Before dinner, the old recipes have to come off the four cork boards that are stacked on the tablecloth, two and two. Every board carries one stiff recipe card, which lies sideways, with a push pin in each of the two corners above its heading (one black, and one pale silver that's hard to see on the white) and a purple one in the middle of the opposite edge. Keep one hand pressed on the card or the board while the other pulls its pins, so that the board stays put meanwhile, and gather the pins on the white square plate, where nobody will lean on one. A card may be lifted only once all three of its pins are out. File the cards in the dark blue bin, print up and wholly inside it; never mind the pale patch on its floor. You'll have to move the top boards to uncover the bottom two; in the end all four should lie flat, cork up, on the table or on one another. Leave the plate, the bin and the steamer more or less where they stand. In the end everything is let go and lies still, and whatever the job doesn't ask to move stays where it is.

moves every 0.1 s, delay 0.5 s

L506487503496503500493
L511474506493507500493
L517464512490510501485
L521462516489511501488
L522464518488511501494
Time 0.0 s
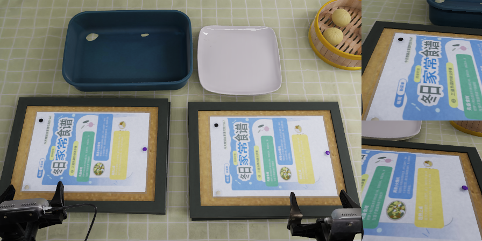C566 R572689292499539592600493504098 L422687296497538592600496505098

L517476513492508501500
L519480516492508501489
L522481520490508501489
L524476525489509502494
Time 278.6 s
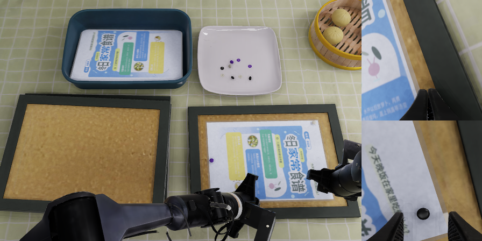C566 R588712300502600509596501470034 L545713291555581519468542415000

R498506500499500500467 L496508499
R498506500499500500467 L496507499
R500506498499500500481 L496507499
R500506497498500500492 L495508499
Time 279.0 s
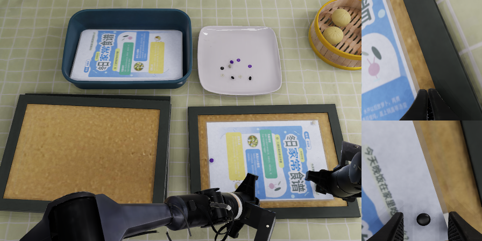C566 R588714300502600510596501470034 L545713291555581519468542415000

R499506497498500500492 L496507499
R499506498498500500492 L496507499
R499506498 L496507499
R499506497 L496507499
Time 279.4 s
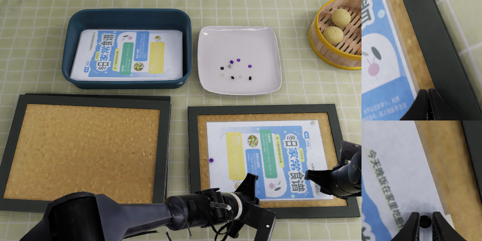C566 R587714301502599510596501470009 L545713291555581519468542415000

R499506497 L496507499
R499506497 L496507499
R499506497 L496507499
R499506497 L496507499
R500506497 L496507499
R500506498 L496507499
R499499499 L496507499
R499493500500500500492 L496507499
R499487499 L496507499
R500482500 L496507499
R500480501 L496507499
R500481501 L496507499
R500481515500498499492 L496507499
R500481529501496499492 L496507499
R499486526502497499492 L496507499
R498489528501496499492 L496507499
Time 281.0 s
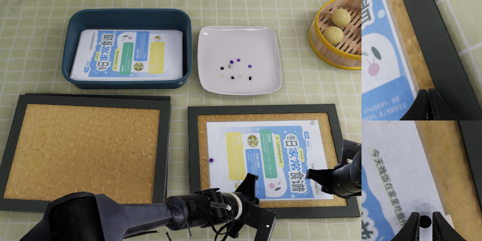C566 R587710301502599511596501470009 L545713291555581519468542415000

R497489532501496499492 L496507499
R497487540502495499492 L496507499
R498490530501496499492 L496507499
R496491531501496499492 L496507499
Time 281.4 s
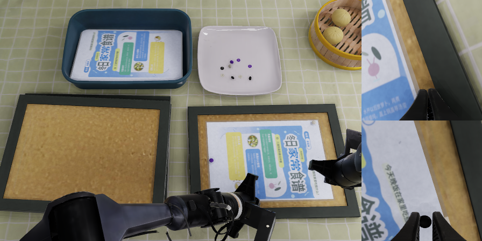C566 R588705307503599513596501473009 L545713291555581519468542415000

R494490534500496499492 L496507499
R492489541501495499492 L496507499
R494491531501496499492 L496507499
R493492531501496499492 L496507499
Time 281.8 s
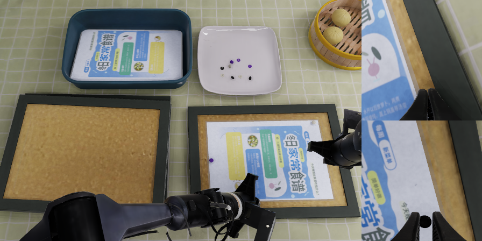C566 R588702319503599516597501477009 L545713291555581519468542415000

R491492533501495499492 L496507499
R488491540501494499492 L496507499
R490493530501496499492 L496507499
R488495530501496499492 L496508499
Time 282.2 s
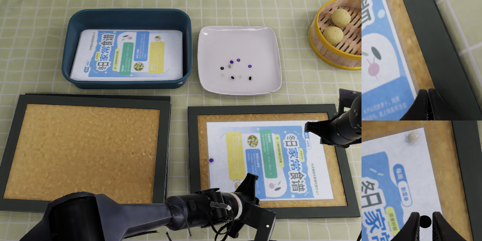C566 R586699330502598518598501481009 L545713291555581519468542415000

R486496533501495499492 L496507499
R483495539502494499492 L496507499
R487496530501495499492 L496507499
R485497529501495499492 L496507499
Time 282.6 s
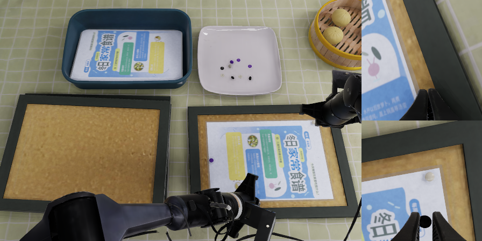C566 R584698342501598519599501486009 L545713291555581519468542415000

R482498531501495499492 L496507499
R478498536502494499492 L496507499
R482499528502495499492 L496507499
R481500526501495499492 L496507499
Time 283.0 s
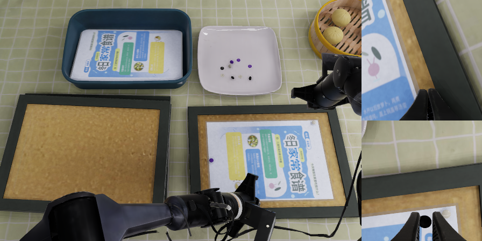C566 R580697353501598522600501491009 L545713291555581519468542415000

R478502528501494499492 L496507499
R473503533502494499492 L496507499
R478502524502495499492 L496507499
R477504522501495499492 L496507499
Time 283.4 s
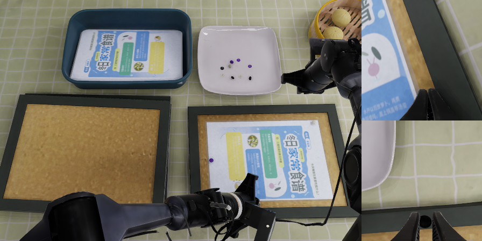C566 R575698364500597524600502496009 L545713291555581519468542415000

R474506524501494499492 L496507499
R470507527502493499492 L496507499
R475506520501494499492 L496507499
R478507515501495499492 L496507499
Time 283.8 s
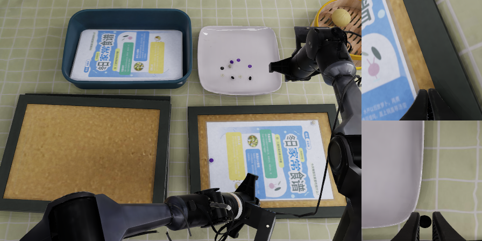C566 R568700374498597526600502501009 L545713291555581519468542415000

R481507512501496499492 L496507499
R482507512501496499492 L496507499
R483506510501497499492 L496507499
R486504508501497499492 L496507499
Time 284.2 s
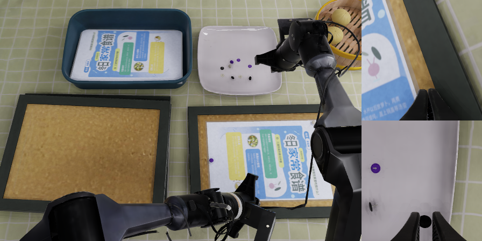C566 R560704382496596527600502507009 L545713291555581519468542415000

R490501504 L496507499
R494501503 L496507499
R497502503 L496507499
R497503504 L496507499
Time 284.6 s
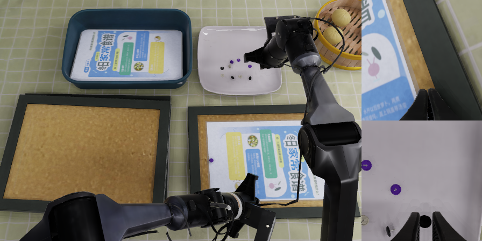C566 R555707386495596528599502511009 L545713291555581519468542415000

R497505503 L496507499
R497504503 L496507499
R497502503 L496507499
R497499504 L496507499
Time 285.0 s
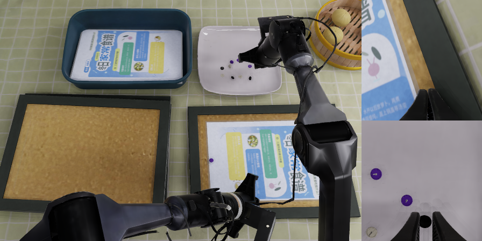C566 R553709388495596528599502512009 L545713291555581519468542415000

R498496504 L496507499
R498495503502499499527 L496507499
R498495502502499499527 L496507499
R498495502501499499520 L496507499
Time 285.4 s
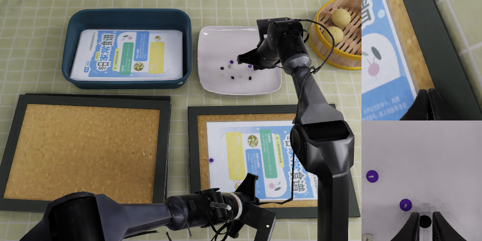C566 R553712388495596527599502512009 L545713291555581519468542415000

R498495502 L496507499
R498495502 L496507499
R498498499 L496507499
R499500498 L496507499
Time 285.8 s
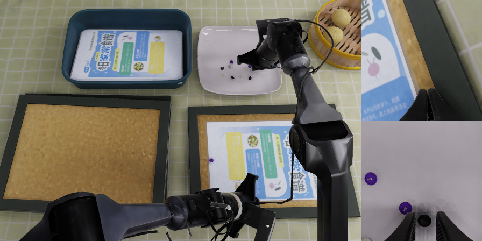C566 R553713388495596527599502512032 L545713291555581519468542415000

L496507499
L496507499
L496507499
L496507499
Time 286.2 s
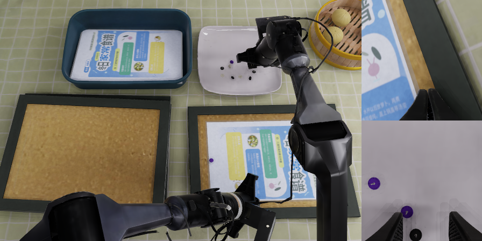C566 R552711389496596529599501513035 L545713291555581519468542415000

L496507499
L496507499
L496507499
L496507499
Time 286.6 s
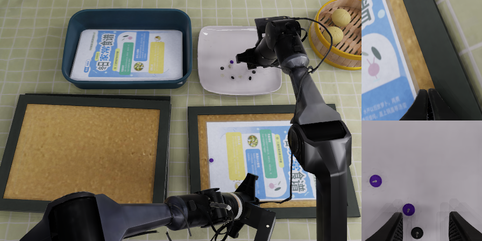C566 R552711389496596528599501513035 L545713291555581519468542415000

R509492497501502500500 L496507499
R518484493501503500500 L496507499
R530474484501506500500 L496507499
R541464481503508500500 L496507499
R543468477502509500500 L496507499
R540475476502509500500 L496507499
R534483476501508500500 L496507499
R532492474499508501500 L496507499
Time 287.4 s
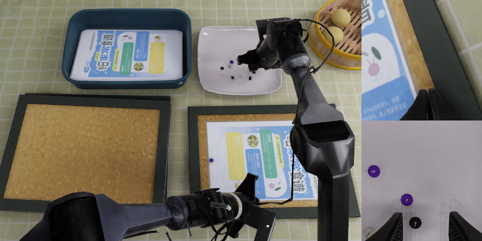C566 R555709385497596526599500512035 L545713291555581519468542415000

R531497471498508501500 L496507499
R530500471498508501500 L496507499
R527505469497508501500 L496507499
R525508469496507501500 L496507499
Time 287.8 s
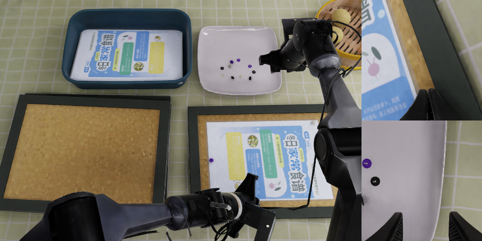C566 R567700377499596526600500503035 L545713291555581519468542415000

R523510469496507501500 L496507499
R520513469496507501500 L496507499
R517513472496507501500 L496507499
R514512476496506501500 L496507499
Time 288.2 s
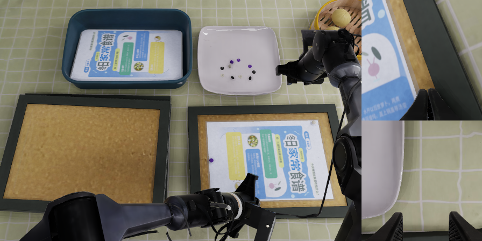C566 R577700366501598522600500496035 L545713291555581519468542415000

R512510480497505501500 L496507499
R509507486499504501500 L496507499
R507505489500504501500 L496507499
R505504490500504501500 L496507499
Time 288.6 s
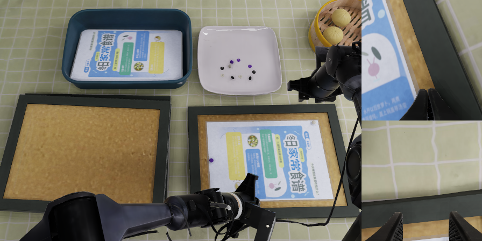C566 R583704355502599515600499490035 L545713291555581519468542415000

R505504491500503501500 L496507499
R504504492500503501500 L496507499
R504503492500503501500 L496507499
R504503492500503501500 L496507499
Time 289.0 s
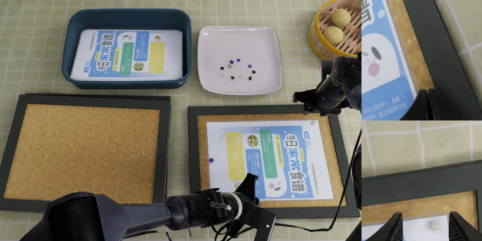C566 R585707349502599510599499487035 L545713291555581519468542415000

R504503492500503501500 L496507499
R503502494500503501500 L496507499
R502501497501503501500 L496507499
L496507499
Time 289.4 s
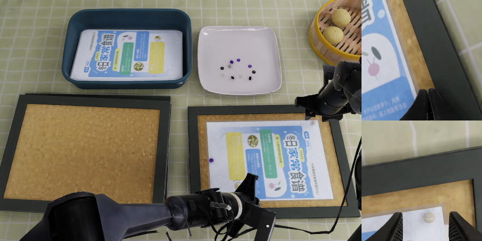C566 R586709346502600508599499486035 L545713291555581519468542415000

L496507499
L496507499
L496507499
L496507499
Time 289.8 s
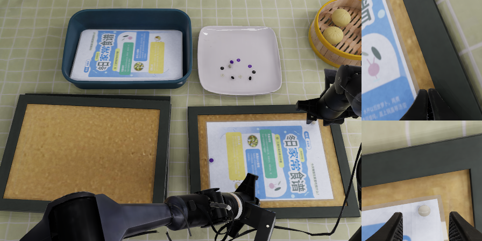C566 R587710344502600507599499485035 L545713291555581519468542415000

L496507499
L496507499
L496507499
L496507499
R498503500 L496507499
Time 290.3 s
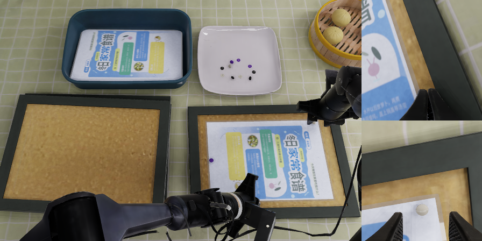C566 R588710344502600508599500484035 L545713291555581519468542415000

R497506500 L496507499
R497509500 L496507499
R497511500 L496507499
R498510500 L496507499
R498511499 L496507499
R498513499 L496507499
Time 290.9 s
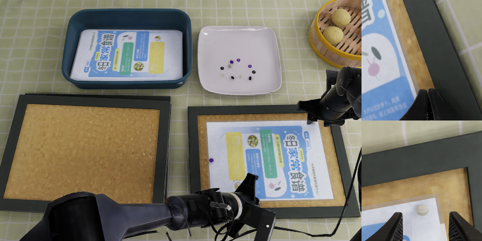C566 R587710344501600509599500483035 L545713291555581519468542415000

R498512499 L496507499
R498512499 L496507499
R498512499 L496507499
R498510499498499500465 L496507499
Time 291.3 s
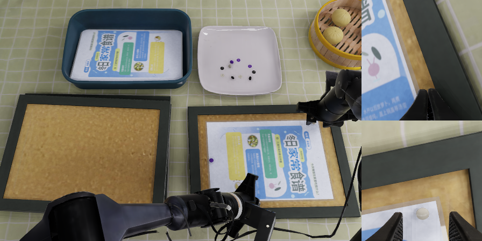C566 R587711344502600510598500482035 L545713291555581519468542415000

R498509499498499500465 L496507499
R499509498498499500480 L496507499
R499509498497499499492 L496507499
R499509498497499499492 L496507499
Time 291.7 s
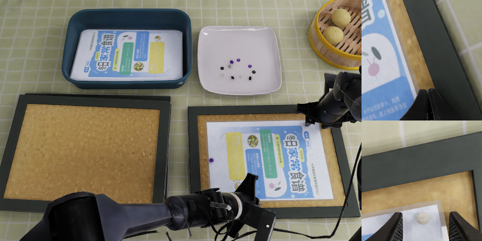C566 R587713344502599510598500482035 L545713291555581519468542415000

R499509498497499500492 L496507499
R499508498 L496507499
R499507498 L496507499
R499507498 L496507499
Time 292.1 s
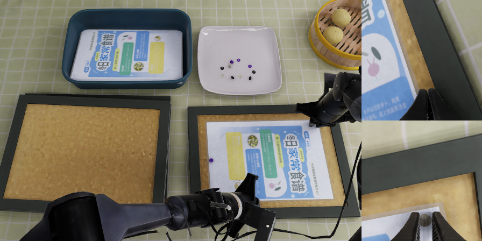C566 R587713345501599511598501482009 L545713291555581519468542415000

R499507498 L496507499
R499507498 L496507499
R499508498 L496507499
R499508498 L496507499
R499507498 L496507499
R499500499499500500492 L496507499
R500493500 L496507499
R500487500 L496507499
R499480500 L496507499
R500477501 L496507499
R500476501 L496507499
R495478515504498499492 L496507499
R490481530506496499492 L496507499
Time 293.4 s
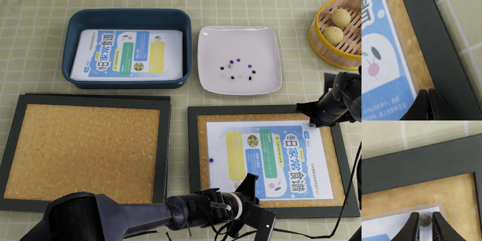C566 R587713345501599510598501482009 L545713291555581519468542415000

R491485526506497499492 L496507499
R489489528505496499492 L496507499
R487491531505495499492 L496507499
R483489539506494499492 L496507499
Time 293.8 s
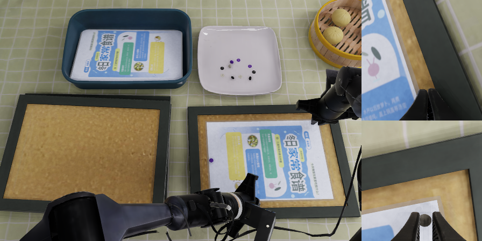C566 R587709345501600509598501482009 L545713291555581519468542415000

R486490529505495499492 L496507499
R484491529505495499492 L496507499
R482491531505495499492 L496507499
R479491537506494499492 L496507499
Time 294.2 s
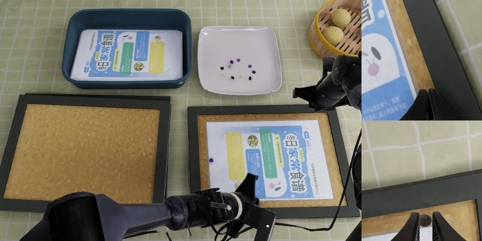C566 R584706356501599516599501486009 L545713291555581519468542415000

R483491528505495499492 L496507499
R481492527505495499492 L496507499
R478493529506494499492 L496507499
R474493533507493499492 L496507499
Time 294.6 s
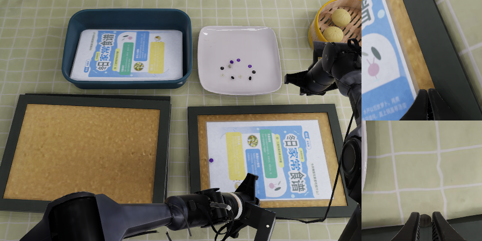C566 R579705367501598522600501490009 L545713291555581519468542415000

R479493525505494499492 L496507499
R477494524505494500492 L496507499
R473495525505494499492 L496507499
R469496528506493499492 L496507499
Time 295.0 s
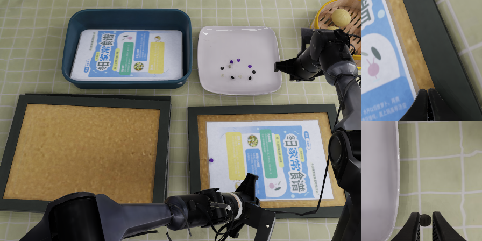C566 R574704377500596528600501495009 L545713291555581519468542415000

R473496521505494499492 L496507499
R477498517505494500492 L496507499
R480499514504495500492 L496507499
R482499514504495499492 L496507499
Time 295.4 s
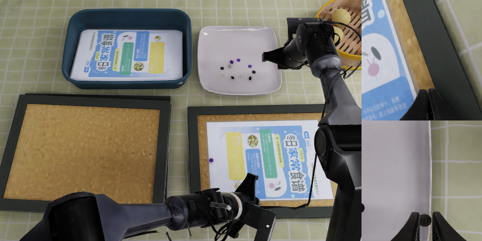C566 R566705387498594534600502501009 L545713291555581519468542415000

R482498512504496499492 L496507499
R484497509503496499492 L496507499
R490495506502497499492 L496507499
R495496505 L496507499
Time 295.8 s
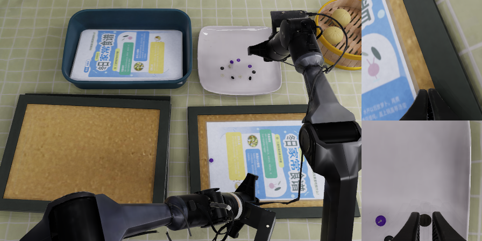C566 R559707394496592538600501506009 L545713291555581519468542415000

R498498503 L495507499
R498500503 L496507499
R498501503 L496507499
R498500504 L496507499
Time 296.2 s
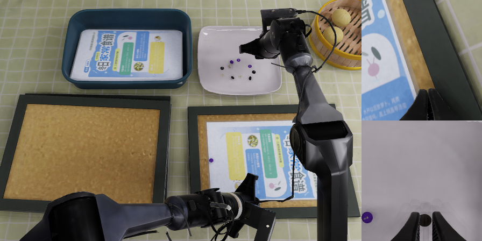C566 R554709397495591541600501509009 L545713291555581519468542415000

R498498504 L496507499
R499495503 L496507499
R499493502 L496507499
R499492501502498499527 L496507499
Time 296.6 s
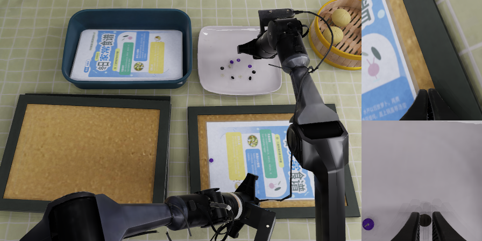C566 R553711398495591540600501510009 L545713291555581519468542415000

R499491501502498499527 L496507499
R499491501502499499520 L496507499
R499489502 L496507499
R499490502 L496507499
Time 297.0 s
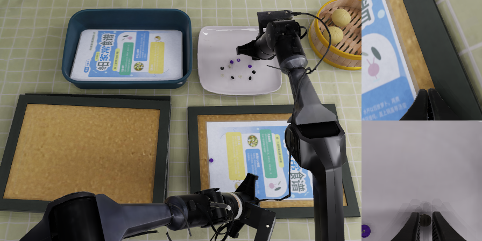C566 R553713399495591540600501510009 L545713291555581519468542415000

R499491502 L496507499
R499495501 L496507499
L496507499
L496507499
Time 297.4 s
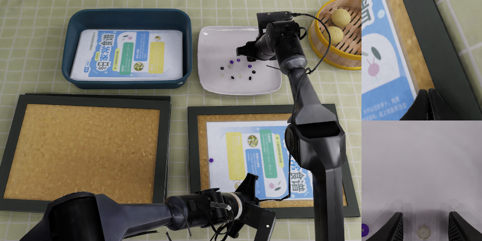C566 R553713399495592540599501510035 L545713291555581519468542415000

L496507499
L496507499
L496507499
L496507499
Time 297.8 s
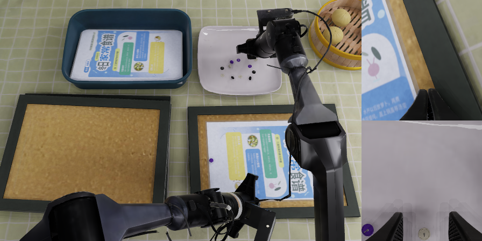C566 R553711399495591542599500511035 L545713291555581519468542415000

L496507499
L496507499
R490494492499497500500 L496507499
R479489484498495500500 L496507499
R471485476498493500500 L496507499
R466483473498493500500 L496507499
R467484471498493500500 L496507499
R478490480498495500500 L496507499
R481493478498495500500 L496507499
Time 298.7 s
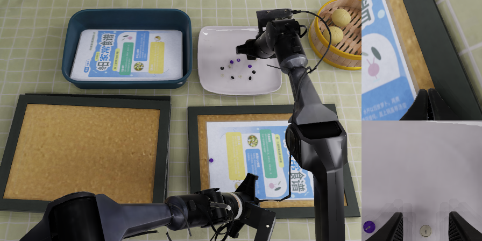C566 R551710397495591540599500513035 L545713291555581519468542415000

R480494474497495500500 L496507499
R477493468496494500500 L496507499
R481493476498495500500 L496507499
R481495474498495500500 L496507499
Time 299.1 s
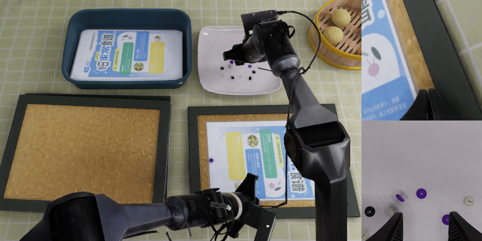C566 R540704389492592538598500521035 L545713291555581519468542415000

R482497470497495500500 L496507499
R480498463496494499500 L496507499
R485499473497495500500 L496507499
R486500472497495500500 L496507499
